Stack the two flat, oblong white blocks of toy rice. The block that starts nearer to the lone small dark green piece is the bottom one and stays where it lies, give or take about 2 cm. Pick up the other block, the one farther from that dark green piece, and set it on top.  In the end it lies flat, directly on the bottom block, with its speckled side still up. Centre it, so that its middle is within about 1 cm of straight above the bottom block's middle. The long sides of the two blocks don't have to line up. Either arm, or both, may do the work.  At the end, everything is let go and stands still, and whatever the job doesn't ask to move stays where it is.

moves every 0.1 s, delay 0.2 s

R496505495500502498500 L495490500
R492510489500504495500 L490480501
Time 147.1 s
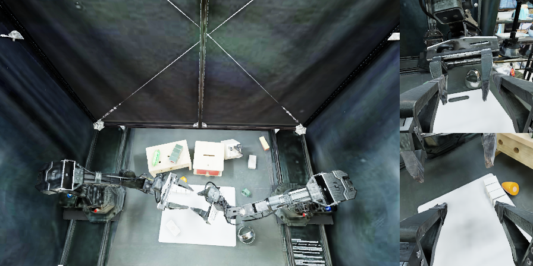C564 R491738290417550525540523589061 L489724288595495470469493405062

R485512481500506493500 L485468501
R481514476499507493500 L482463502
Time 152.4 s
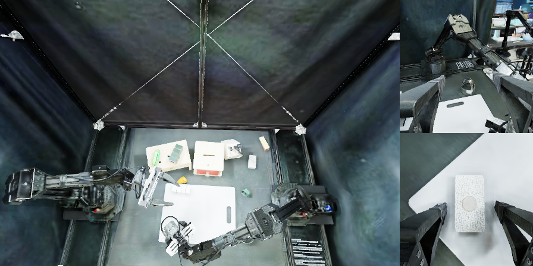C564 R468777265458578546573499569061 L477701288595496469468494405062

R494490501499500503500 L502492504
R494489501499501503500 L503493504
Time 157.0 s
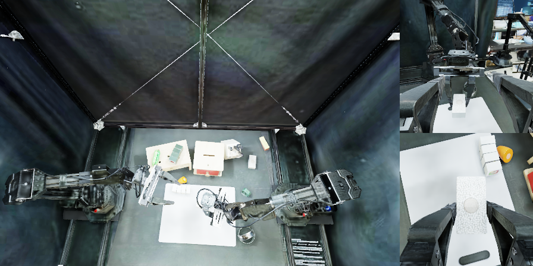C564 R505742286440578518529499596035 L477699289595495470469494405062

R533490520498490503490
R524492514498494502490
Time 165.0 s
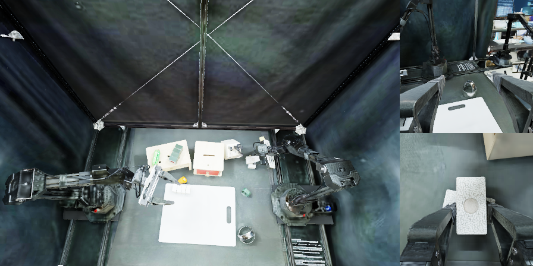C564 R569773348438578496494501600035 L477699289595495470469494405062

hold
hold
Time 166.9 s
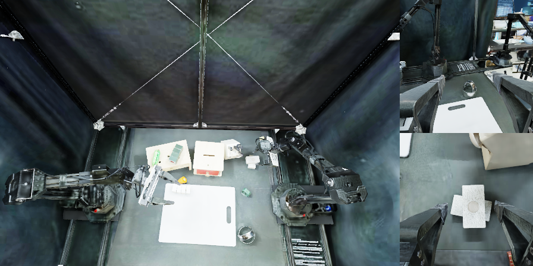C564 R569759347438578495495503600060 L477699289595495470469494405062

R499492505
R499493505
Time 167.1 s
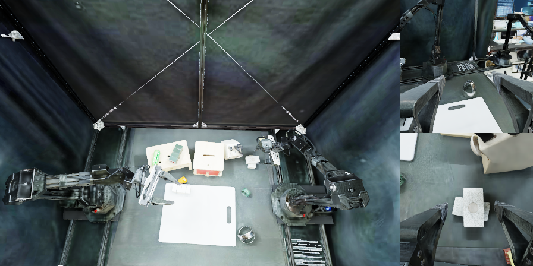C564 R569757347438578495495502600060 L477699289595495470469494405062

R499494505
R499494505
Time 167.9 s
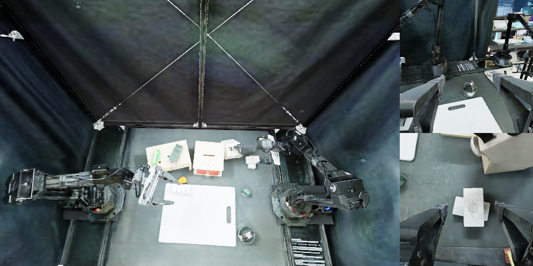C564 R569756347438578495495502600060 L477699289595495470469494405062

R499493505
R499493505
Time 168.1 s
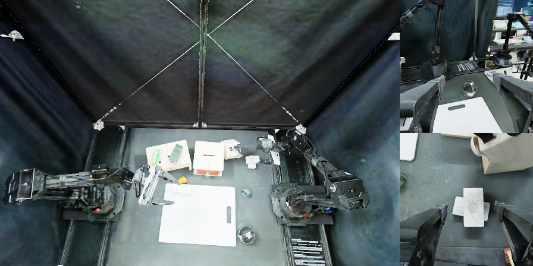C564 R569756347438578495495502600060 L477699289595495470469494405062

R499494505
R499493505
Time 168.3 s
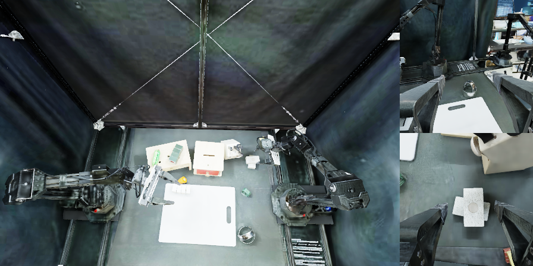C564 R569756347438578495495502600060 L477699289595495470469494405062

R499494505
R499494505
R499494505
R499494505
R499493505
R499493505
R499494505
R499494505
done
